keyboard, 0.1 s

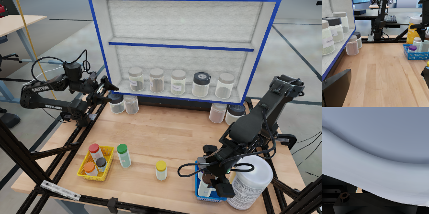R 156 619 310, -30 95 -2, 9 0 -100, 47. L -227 483 648, 97 18 -17, -17 -1 -99, 79. Camera 740, -1 66 75, 100 2 0

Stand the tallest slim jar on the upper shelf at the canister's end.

R> d1 r13 x20
